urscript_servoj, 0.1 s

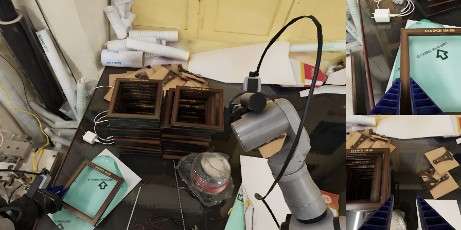R joints -62 -39 14 -91 -29 93 -56, 600 -246 300, 70 -7 -71, -10 -100 0, 40. L joints -9 72 -33 -92 99 11 127, 442 345 50, 71 -35 -62, -44 -90 0, 17. Camera 117 -40 957, 58 1 -81, 2 -100 0
servoj([-1.0800, -0.6799, 0.2381, -1.5941, -0.5110, 1.6287, -0.9763]) # right
rq_move(157) # right
servoj([-0.1543, 1.2504, -0.5700, -1.6084, 1.7223, 0.1878, 2.2189]) # left
rq_move(212) # left

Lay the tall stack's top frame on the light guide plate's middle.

rq_move(156) # right
servoj([-0.1468, 1.2047, -0.5447, -1.5687, 1.7476, 0.2075, 2.2805]) # left
rq_move(248) # left
